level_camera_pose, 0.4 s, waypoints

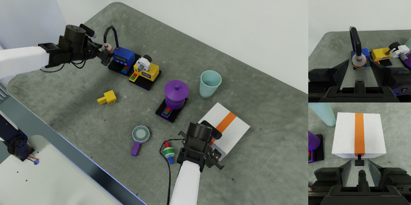R 178 747 251, 41 82 39, 70 -1 -71, 47. L -191 669 629, 50 59 63, 79 0 -62, 64. Camera 821, 0 87 50, 100 0 0
R545687313541582539570499429047 L452667407550559563579500438064

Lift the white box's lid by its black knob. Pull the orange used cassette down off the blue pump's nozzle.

R544687313540582541571500430015 L452667408550558564579500439031
